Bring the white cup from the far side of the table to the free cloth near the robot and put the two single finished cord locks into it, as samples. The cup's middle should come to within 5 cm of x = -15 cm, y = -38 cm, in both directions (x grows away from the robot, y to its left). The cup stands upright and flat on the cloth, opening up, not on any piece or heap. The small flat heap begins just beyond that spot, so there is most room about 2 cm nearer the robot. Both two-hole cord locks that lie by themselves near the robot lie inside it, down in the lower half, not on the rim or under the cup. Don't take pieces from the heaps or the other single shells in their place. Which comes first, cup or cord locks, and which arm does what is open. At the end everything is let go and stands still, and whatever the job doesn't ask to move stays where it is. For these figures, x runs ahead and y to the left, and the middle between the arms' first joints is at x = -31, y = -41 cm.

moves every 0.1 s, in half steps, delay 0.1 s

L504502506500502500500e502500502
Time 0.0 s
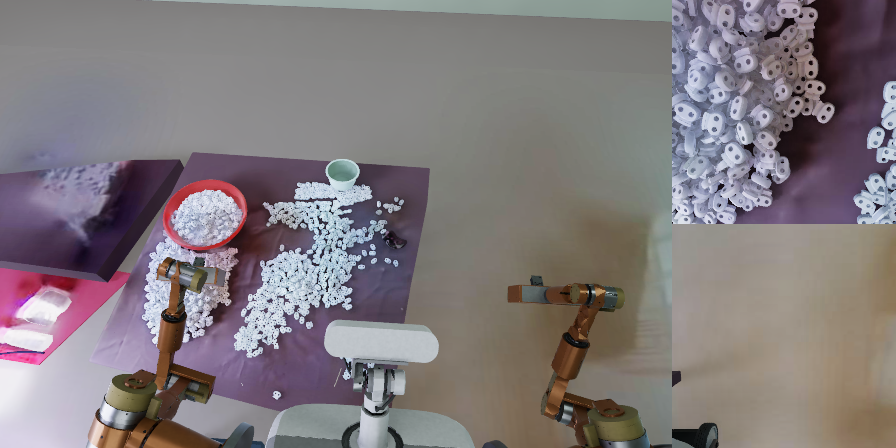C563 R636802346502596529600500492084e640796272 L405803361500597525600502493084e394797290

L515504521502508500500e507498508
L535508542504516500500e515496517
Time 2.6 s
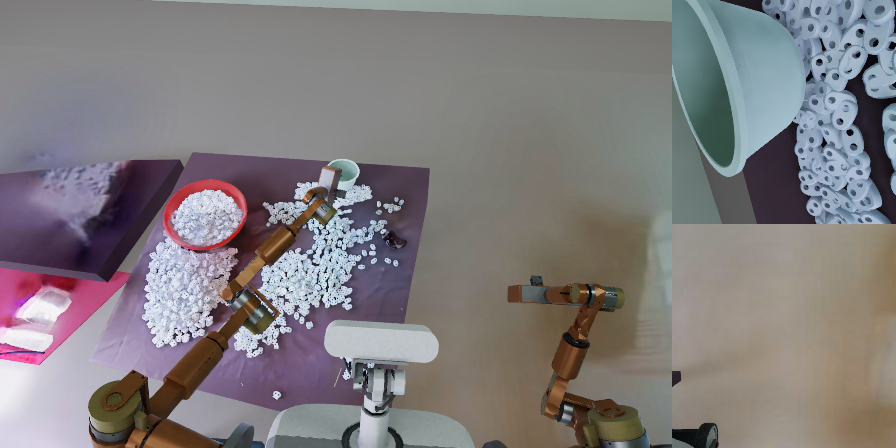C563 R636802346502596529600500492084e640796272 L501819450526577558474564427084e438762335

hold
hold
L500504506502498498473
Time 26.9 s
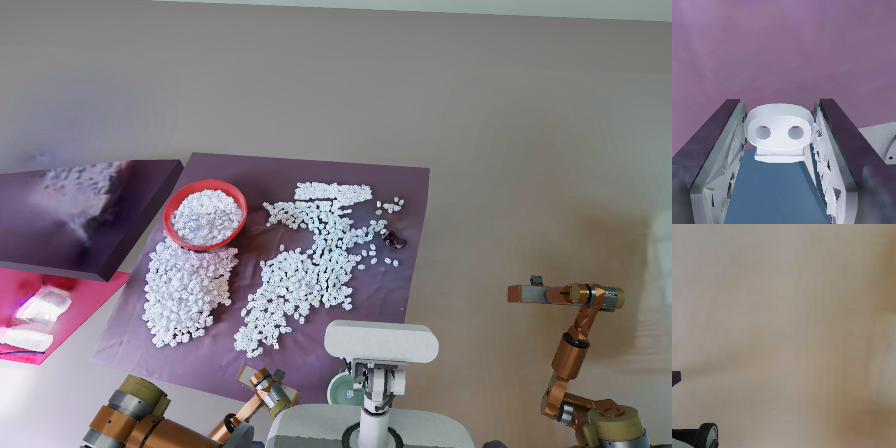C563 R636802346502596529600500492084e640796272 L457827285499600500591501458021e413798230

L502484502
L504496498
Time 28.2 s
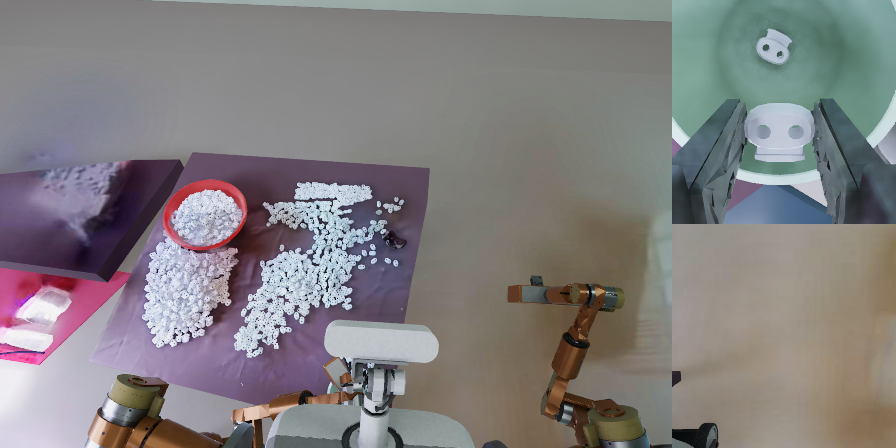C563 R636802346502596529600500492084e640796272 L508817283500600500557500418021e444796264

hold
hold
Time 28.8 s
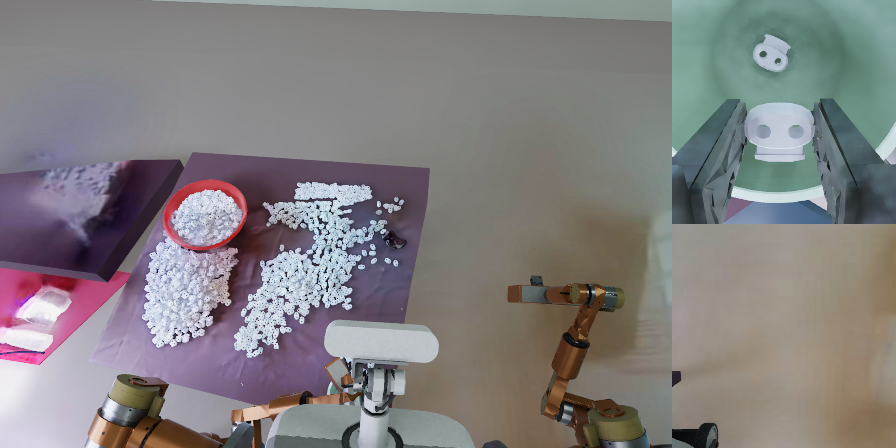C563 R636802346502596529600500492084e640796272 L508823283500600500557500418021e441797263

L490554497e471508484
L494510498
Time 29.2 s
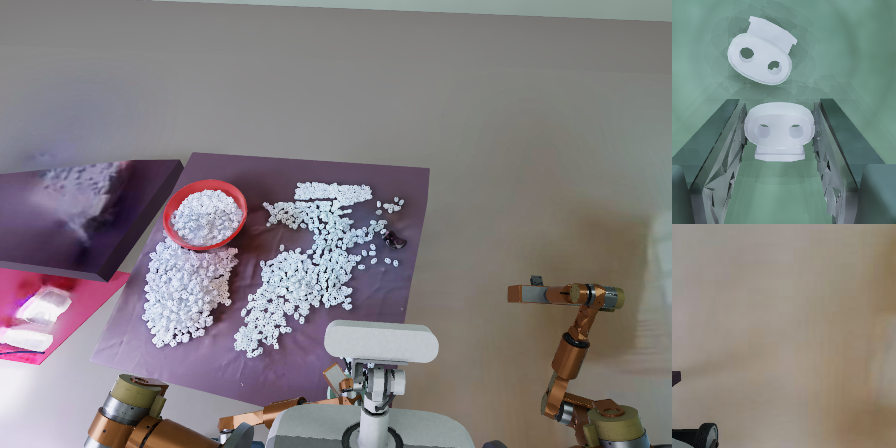C563 R636802346502596529600500492084e640796272 L506834282499600500558500418021e435799260

hold
L500488500500500500516
L500476500500500500516
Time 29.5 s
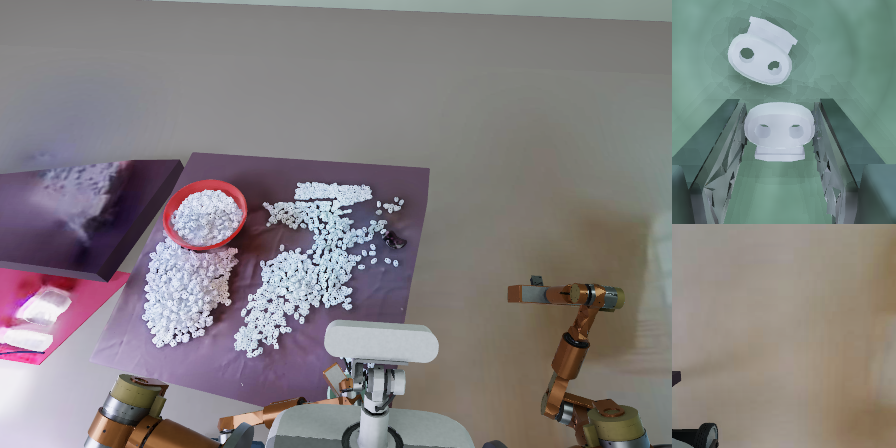C563 R636802346502596529600500492084e640796272 L506834282499600500557500418026e436799260

L502472500500500500505
L502472500e505498538
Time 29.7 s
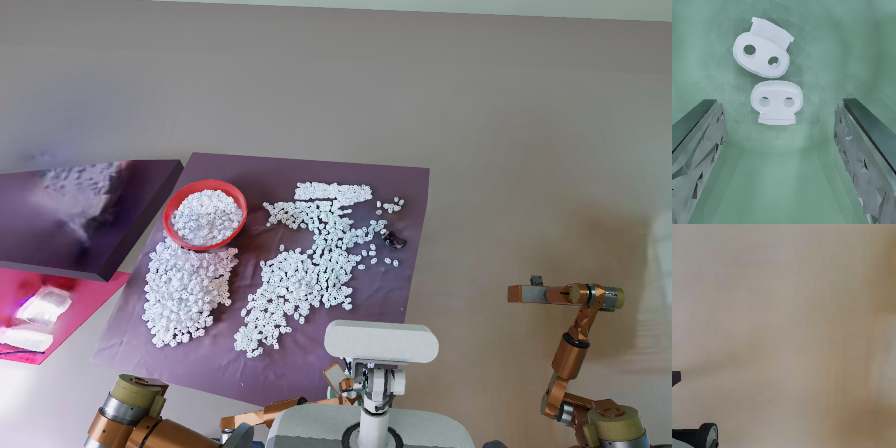C563 R636802346502596529600500492084e640796272 L507831282499600500557500418037e437798261

L500472500e503498544
L498474504
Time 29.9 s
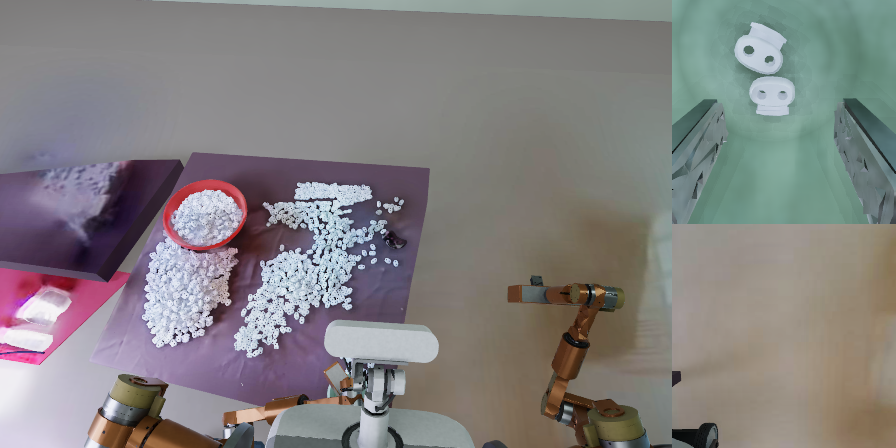C563 R636802346502596529600500492084e640796272 L507827282499600500557500418037e438798264

L498474506
L495474510
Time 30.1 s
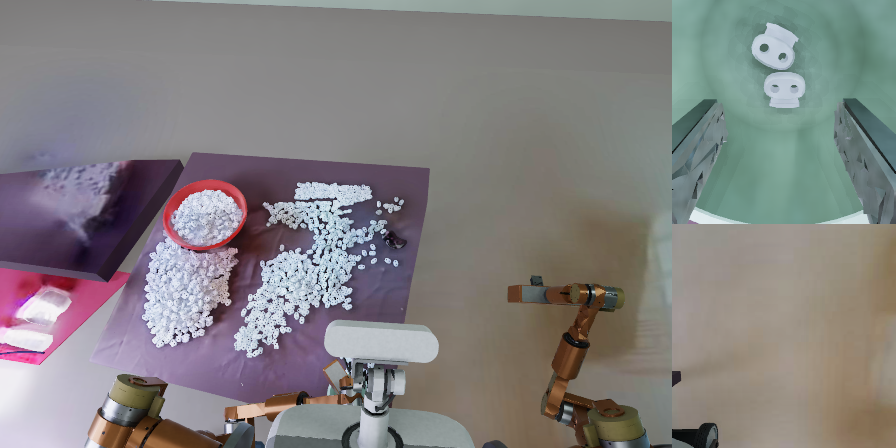C563 R636802346502596529600500492084e640796272 L507825283499600500557501418037e439798266

L493476511e499496538
L496486506e495496542
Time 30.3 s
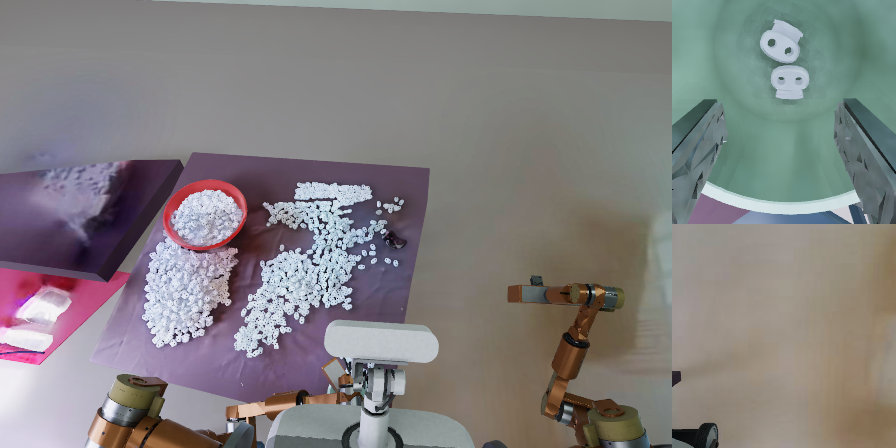C563 R636802346502596529600500492084e640796272 L506822283499600500557500418037e439797268

L498496506
hold
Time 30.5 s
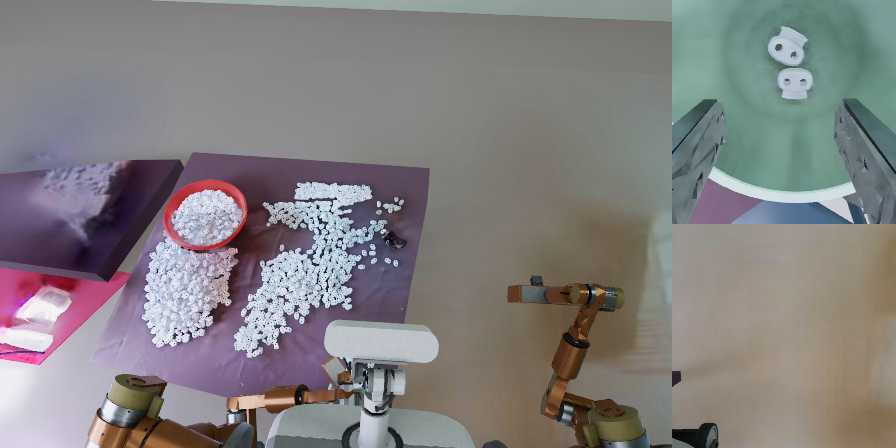C563 R636802346502596529600500492084e640796272 L506821284500600500557501418037e439797272

hold
hold
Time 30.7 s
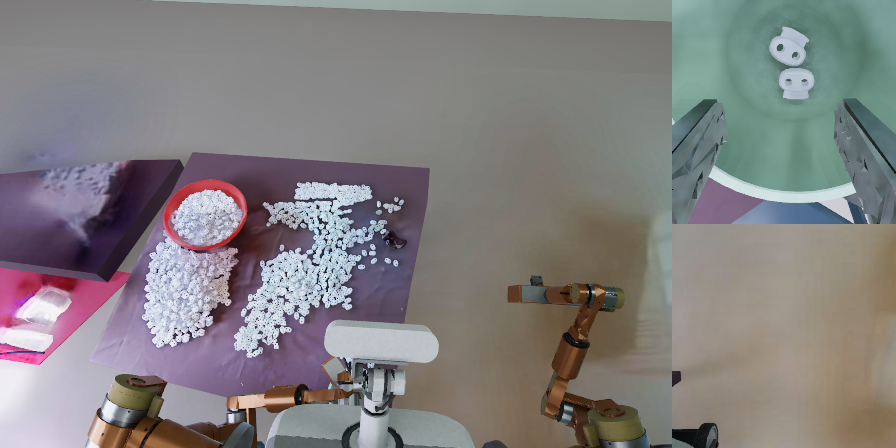C563 R636802346502596529600500492084e640796272 L506821285500600500557501418037e439797272

L489496515e491500519
L462484555e470498564
L430464595498498500500e449488610
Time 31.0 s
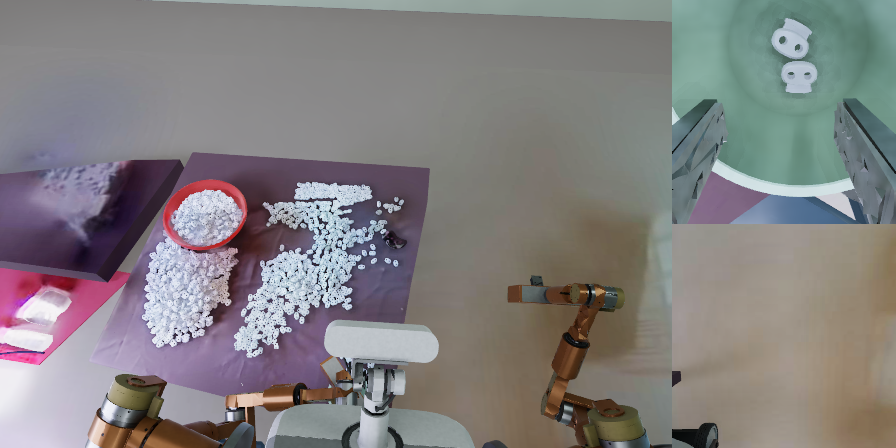C563 R636802346502596529600500492084e640796272 L504820286499600499557500418037e437797276

L415446614e439478630
L421440604502500500500e444470618
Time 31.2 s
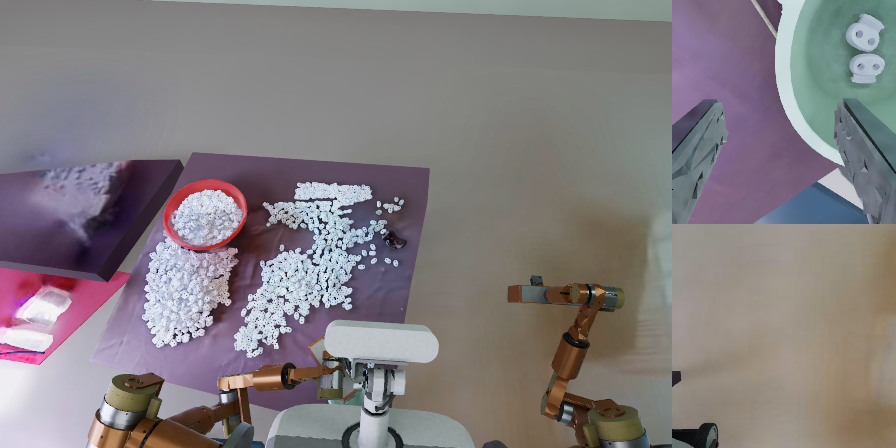C563 R636802346502596529600500492084e640796272 L495815297499600498558499418037e432795287

L446456568e461476579
L478482530e484488531
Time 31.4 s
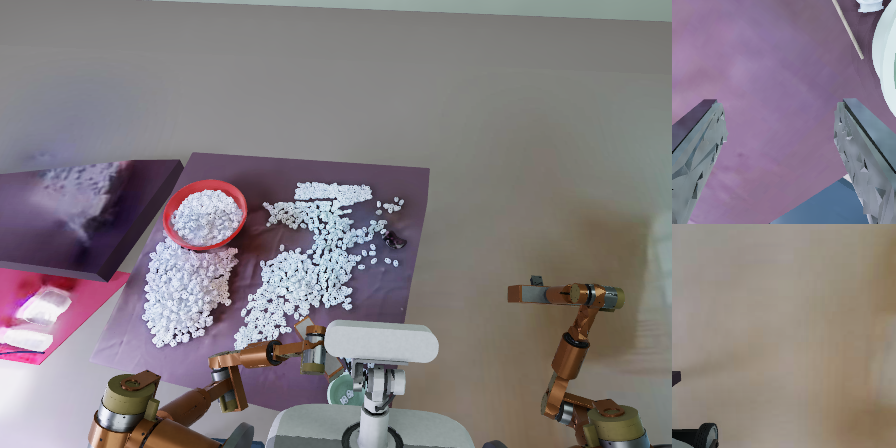C563 R636802346502596529600500492084e640796272 L488809307499600499558500418037e426792298

L496496506
hold
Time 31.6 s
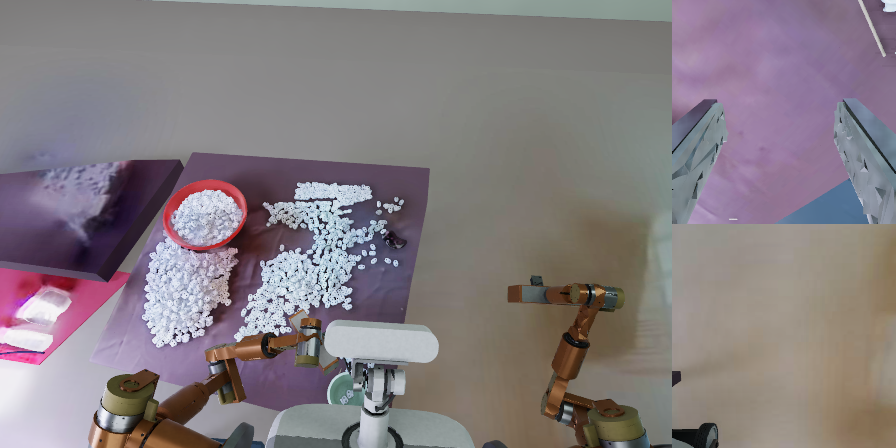C563 R636802346502596529600500492084e640796272 L486808310499600500558500419037e425791302

hold
hold
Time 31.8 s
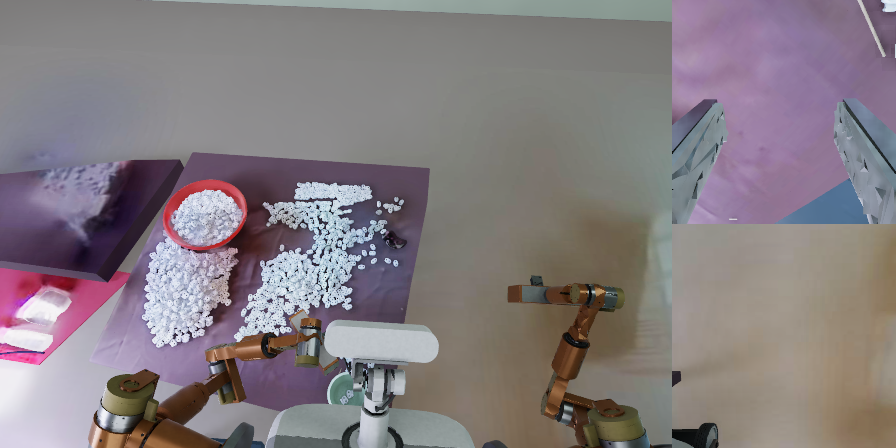C563 R636802346502596529600500492084e640796272 L486808310499600500558500419037e425791302

hold
hold
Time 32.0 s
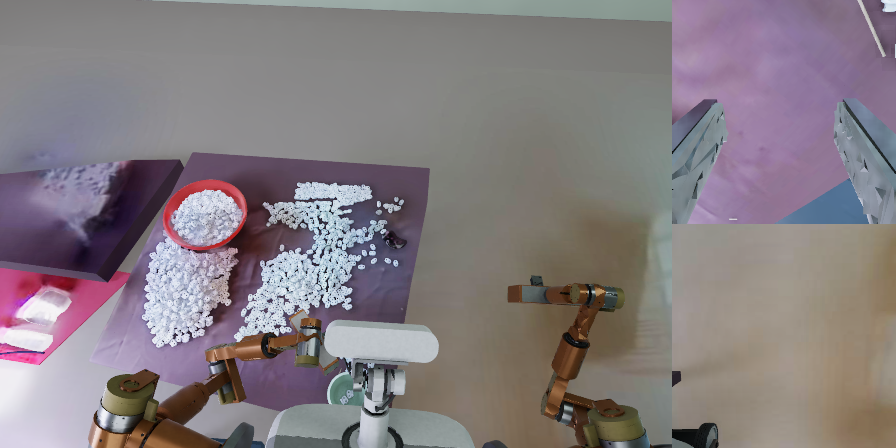C563 R636802346502596529600500492084e640796272 L486808310499600500558500419037e425791302

hold
hold
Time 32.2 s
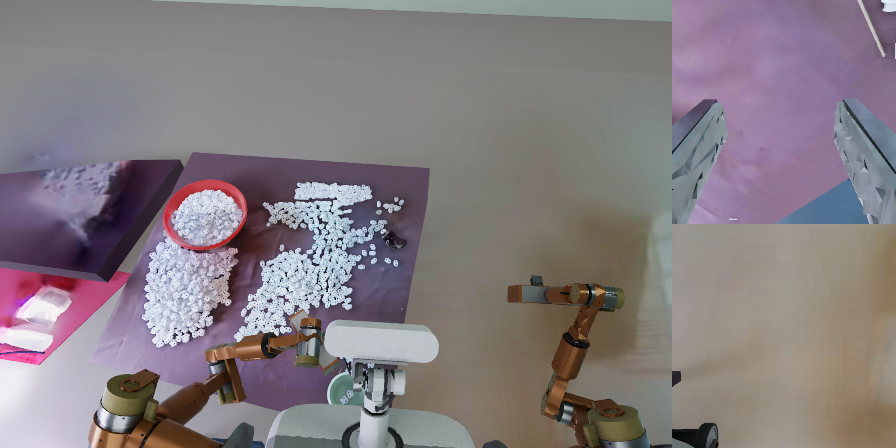C563 R636802346502596529600500492084e640796272 L486808310499600500558500419037e425791302

hold
hold
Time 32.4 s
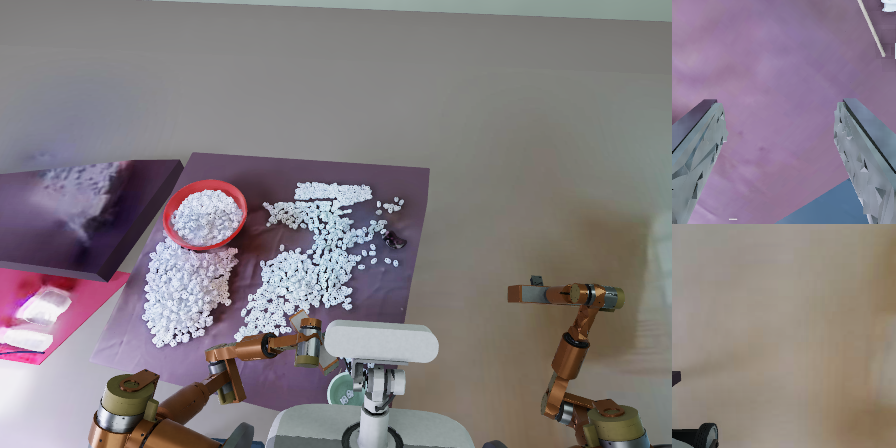C563 R636802346502596529600500492084e640796272 L486808310499600500558500419037e425791302

hold
hold
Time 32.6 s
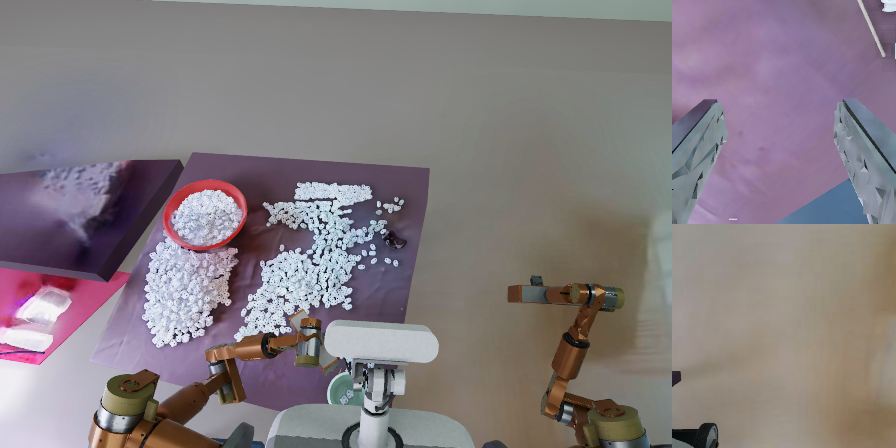C563 R636802346502596529600500492084e640796272 L486808310499600500558500419037e425791302

hold
hold
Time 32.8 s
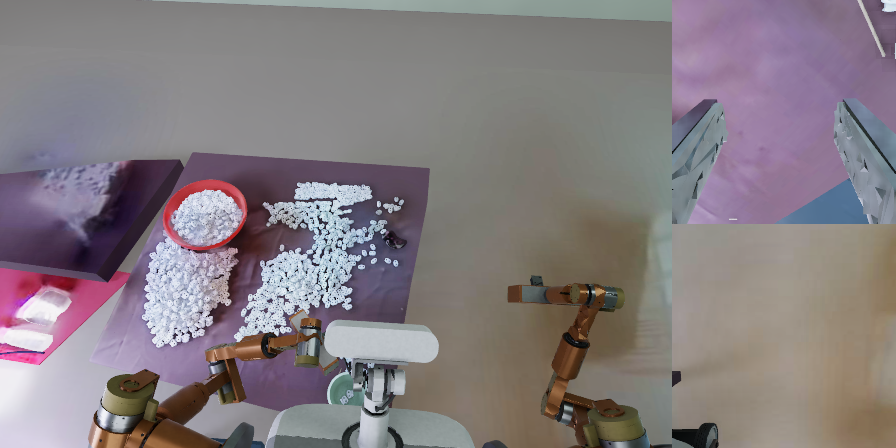C563 R636802346502596529600500492084e640796272 L486808310499600500558500419037e425791302

done
